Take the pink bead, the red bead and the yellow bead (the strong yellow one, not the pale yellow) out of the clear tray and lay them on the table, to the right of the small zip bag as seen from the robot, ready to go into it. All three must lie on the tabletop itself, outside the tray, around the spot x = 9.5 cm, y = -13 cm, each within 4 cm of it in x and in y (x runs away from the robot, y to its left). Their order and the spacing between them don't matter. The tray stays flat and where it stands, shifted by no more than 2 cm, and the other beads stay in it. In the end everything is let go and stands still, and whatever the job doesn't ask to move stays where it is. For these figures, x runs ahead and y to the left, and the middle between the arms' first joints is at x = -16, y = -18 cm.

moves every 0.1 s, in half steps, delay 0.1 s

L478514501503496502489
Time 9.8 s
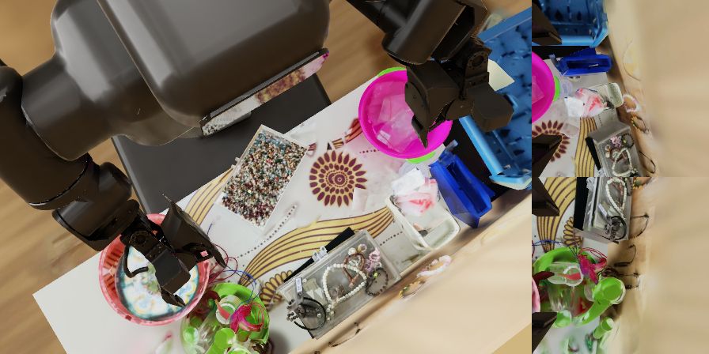C582 R475766225556560443427503432105e394683308 L592738297520581445405503469105e520694379

L458526501509492505489
L421546501514490512481e476492502
L401558501515486513486e464492498
L382568502519486515481
L375570500521484516487
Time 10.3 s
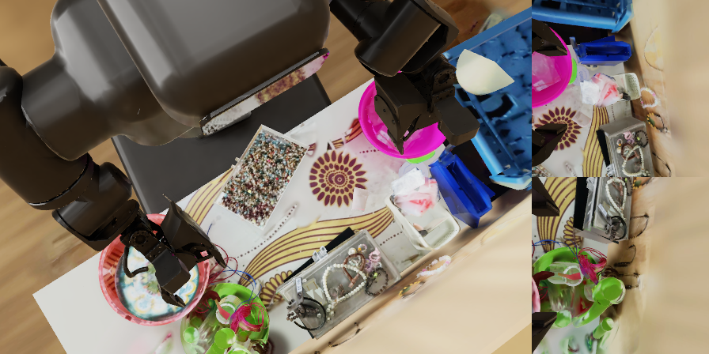C582 R475766225556560443427503432105e394683308 L577748299521588457408502460083e515693378

L375572500521484516481
L374572502520484518486
L380570508522484517480
L380574512522482517486
L373580513525480517481
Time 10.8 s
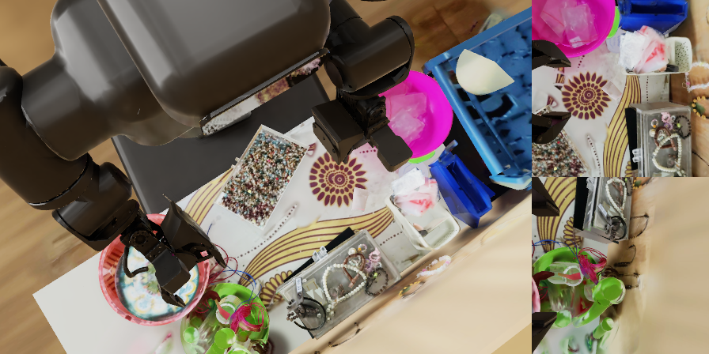C582 R475766225556560443427503432105e394683308 L548765298514596475415498447056e508692375

L366586513527478518487
L363590514528478520481
L373588513526482519486
L397582508518488513480
L404580503510492510486
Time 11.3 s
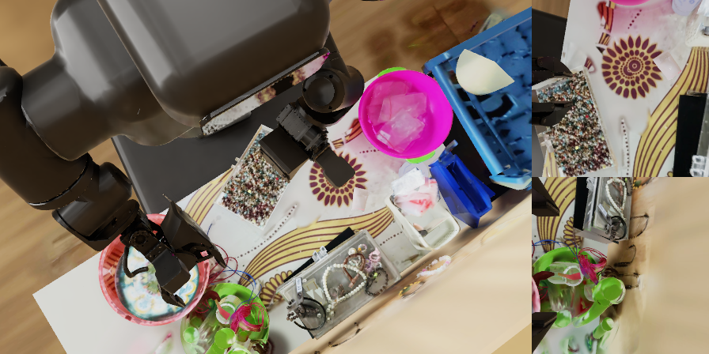C582 R475766225556560443427503432105e394683308 L519785301503600496427500432029e508694373

L426574504506496506492
L445568503e523516483
L467550502e530516487
L480538502
L488518500
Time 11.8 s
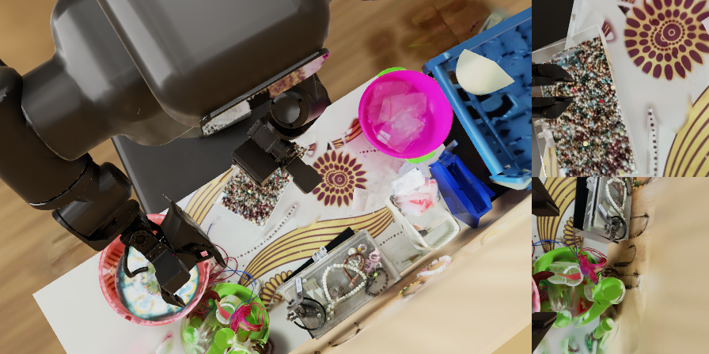C582 R475766225556560443427503432105e394683308 L504801302500600500429500430018e511697369

L497506501
hold
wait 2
L502504497
L502506497
L502508497
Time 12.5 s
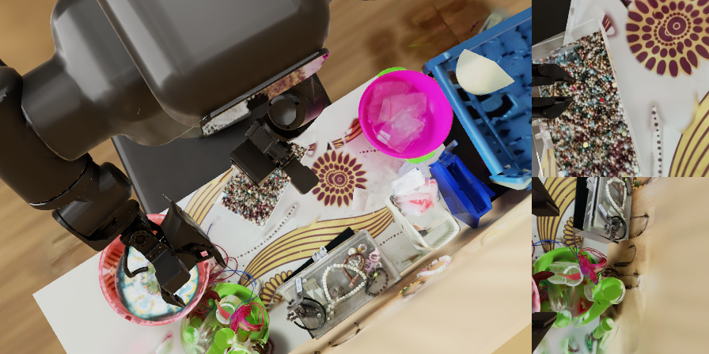C582 R475766225556560443427503432105e394683308 L504803302500600500428500430018e513698368

L504508498e538510498
L502504497e546510501
L504506500
L498506499
L502508501
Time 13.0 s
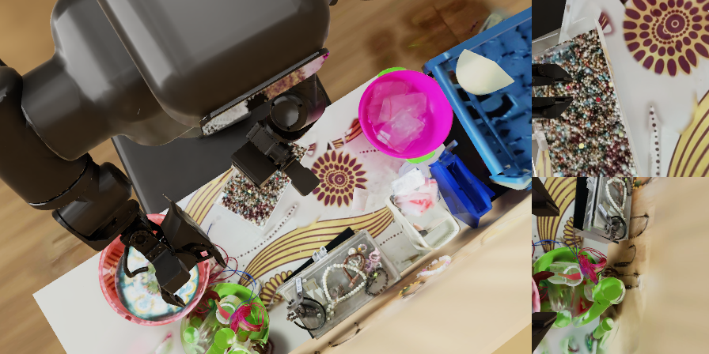C582 R475766225556560443427503432105e394683308 L504804301500600500429500430018e518700367

L503508499e537508496
L503504499e543508497
L504506500
L498506499
L500508500
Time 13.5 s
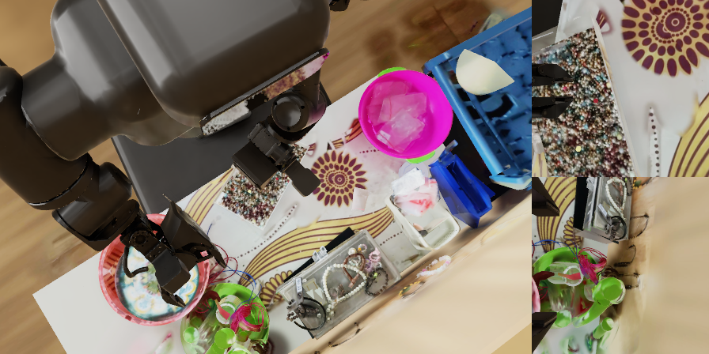C582 R475766225556560443427503432105e394683308 L505806301500600500428500430018e524701367

L500508500e526506492
L500506500e531506495
L503506502
L500506500
L500508500
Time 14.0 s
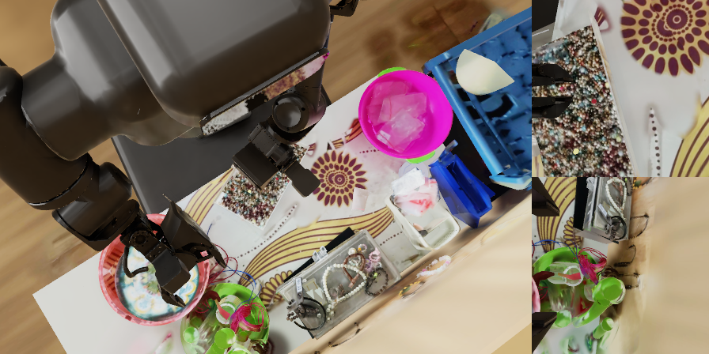C582 R475766225556560443427503432105e394683308 L505808301500600500428500430018e527701365

L500506500
L500500500
L500500500
hold
hold
L500498500500500500481
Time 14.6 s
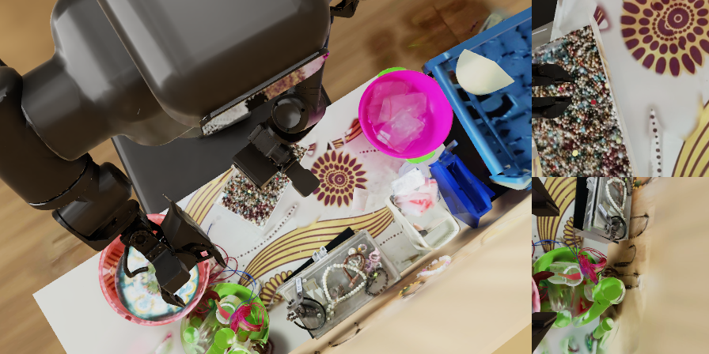C582 R475766225556560443427503432105e394683308 L505808301500600500428500430018e527702365

L500496500500500500481
L499498502500500500489
L499500502500500500495
L499484502500500500495e514498508
L499470502500500500495e519496515
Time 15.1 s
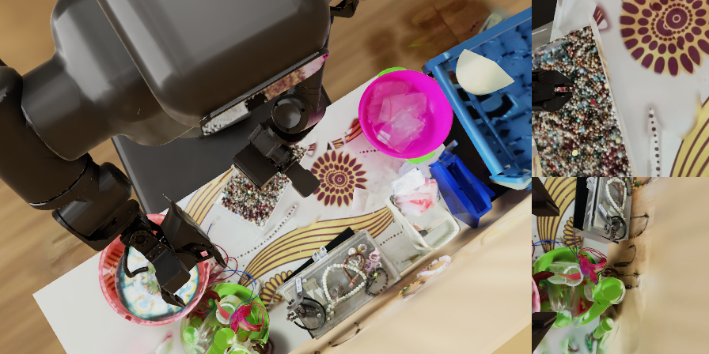C582 R475766225556560443427503432105e394683308 L505808301500600500429500430005e528702365

L503452495
L504440489
L501462494
L499486497
L500498504
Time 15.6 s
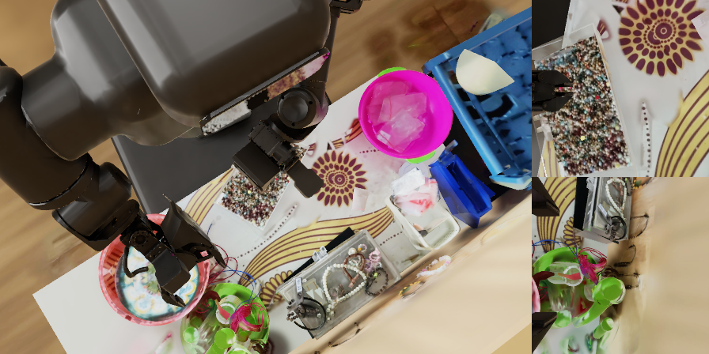C582 R475766225556560443427503432105e394683308 L506798299500600499428500430005e530700368

L500500504
L500500504
L499500506
L500500504
L500500504
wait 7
L518500480
L537498459500498500495
L565498427498494499495
L576498412500492500495
